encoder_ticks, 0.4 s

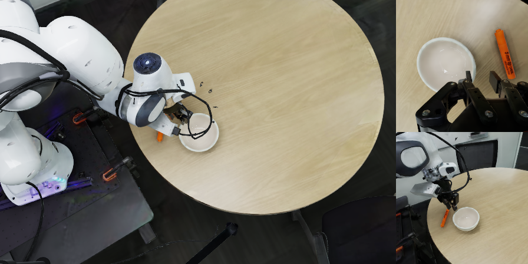R joints 3 14 -17 -154 -42 174 -2, 411 -74 97, 10 -16 -98, -47 86 -19, 38. Camera 249 -463 1316, 15 25 -96, 85 -52 0
2081,2203,1859,292,1572,4031,2028,38

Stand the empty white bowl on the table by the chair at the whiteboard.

2124,2325,1805,347,1538,4099,2072,38
